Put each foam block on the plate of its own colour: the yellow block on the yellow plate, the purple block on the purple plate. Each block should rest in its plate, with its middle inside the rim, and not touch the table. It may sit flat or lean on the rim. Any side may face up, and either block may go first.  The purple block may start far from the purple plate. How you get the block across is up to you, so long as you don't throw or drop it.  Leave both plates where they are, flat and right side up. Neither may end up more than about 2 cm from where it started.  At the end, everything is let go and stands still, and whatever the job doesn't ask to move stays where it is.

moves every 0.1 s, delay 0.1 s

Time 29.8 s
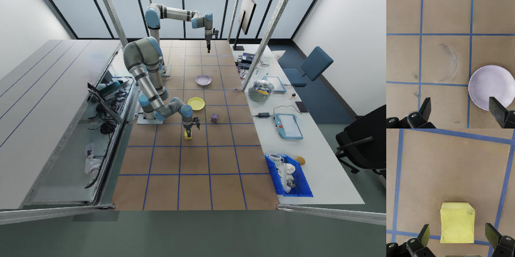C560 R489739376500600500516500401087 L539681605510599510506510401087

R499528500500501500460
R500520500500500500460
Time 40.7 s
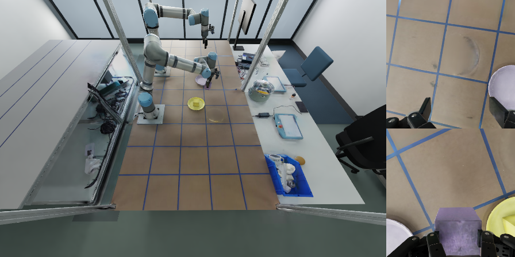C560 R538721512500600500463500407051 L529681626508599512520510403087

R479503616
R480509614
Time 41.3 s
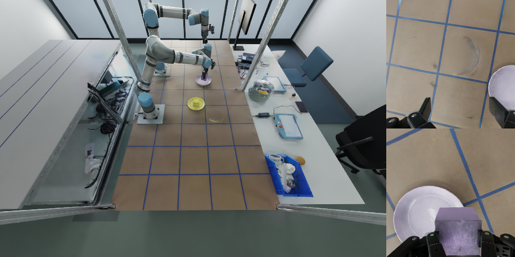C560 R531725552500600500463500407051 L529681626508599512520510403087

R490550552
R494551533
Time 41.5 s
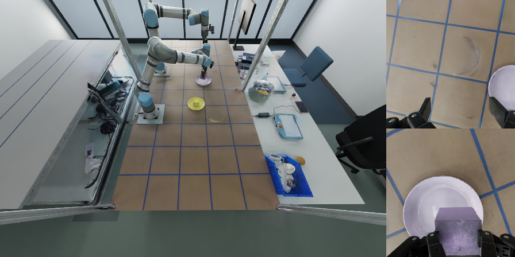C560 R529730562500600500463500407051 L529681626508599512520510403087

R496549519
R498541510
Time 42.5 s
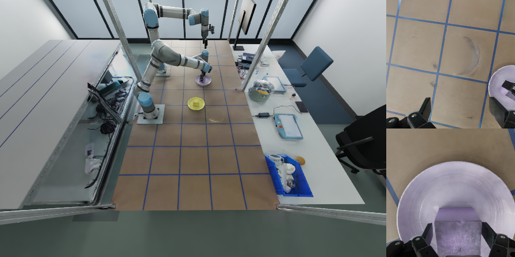C560 R528747568500600500463500407083 L529681626508599512520510403087

R500500500
hold
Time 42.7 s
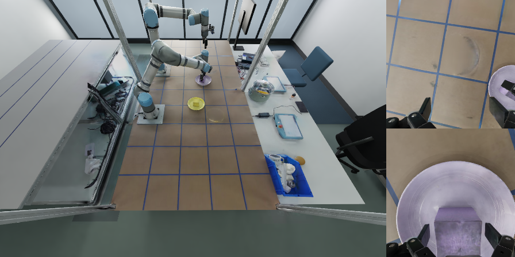C560 R528747568500600500463500407087 L529681626508599512520510403087

hold
R500488501
R500476501
R500453500
R500431501
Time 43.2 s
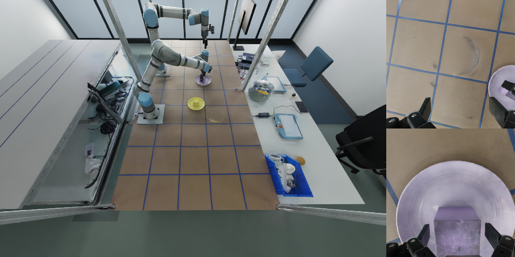C560 R527745568499600500463500407087 L529681626508599512520510403087

R500419501
R500414501
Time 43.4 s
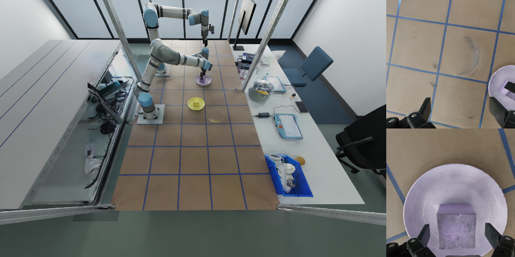C560 R528738568499600500463500407087 L529681626508599512520510403087

R500423500
R500433500
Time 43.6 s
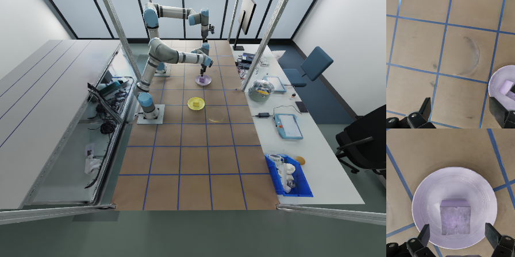C560 R528729568499600500463500407087 L529681626508599512520510403087

R500452500
R500468500
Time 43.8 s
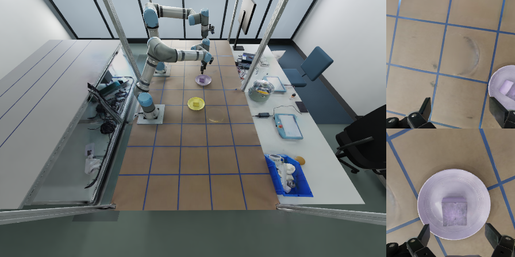C560 R528721568499600500463500407087 L529681626508599512520510403087

R500481500
R500489500
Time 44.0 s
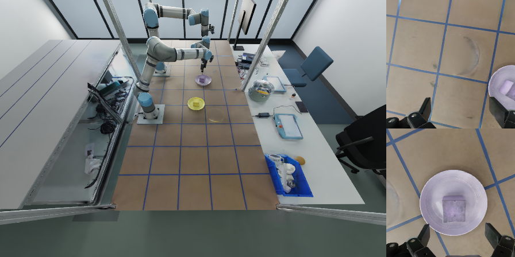C560 R528717568499600500463500407087 L529681626508599512520510403087

R500493500
R500495501
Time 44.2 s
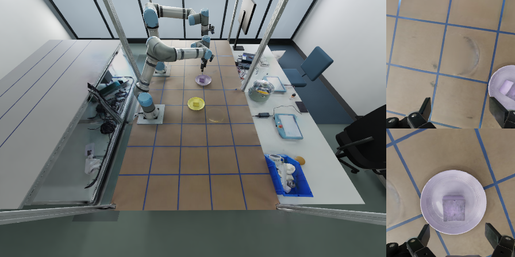C560 R528716568499600500463500407087 L529681626508599512520510403087

R500495501
R500496501
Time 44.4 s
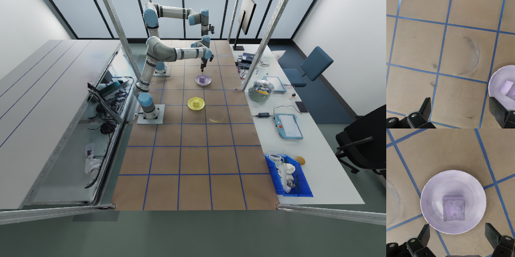C560 R528715568500600500463500407087 L529681626508599512520510403087

R500497501
R500497500
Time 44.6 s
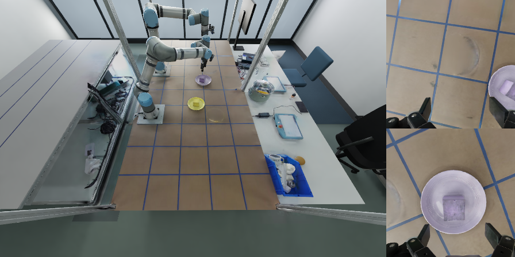C560 R528715568500600500463500407087 L529681626508599512520510403087

R500497500
R500498500
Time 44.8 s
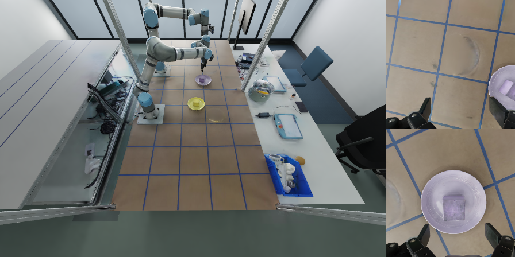C560 R528715568500600500463500407087 L529681626508599512520510403087

hold
hold
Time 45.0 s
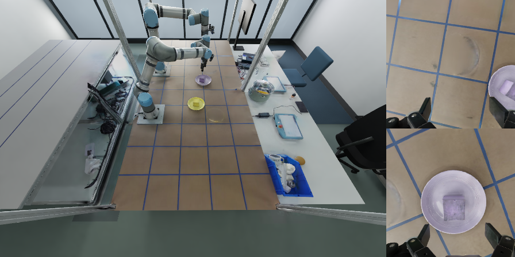C560 R528715568500600500463500407087 L529681626508599512520510403087

hold
hold
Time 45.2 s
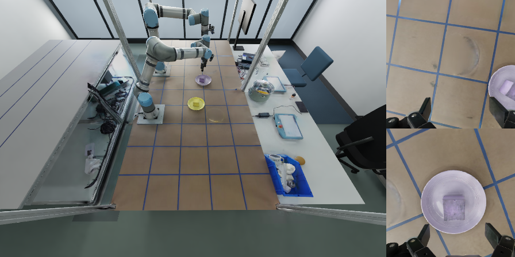C560 R528715568500600500463500407087 L529681626508599512520510403087

hold
hold
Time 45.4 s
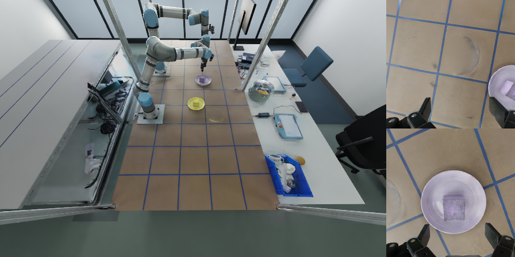C560 R528715568500600500463500407087 L529681626508599512520510403087

hold
hold
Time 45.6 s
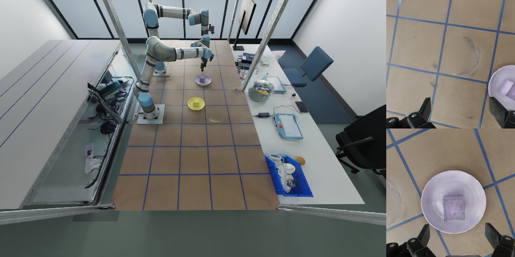C560 R528714568500600500463500407087 L529681626508599512520510403087

done
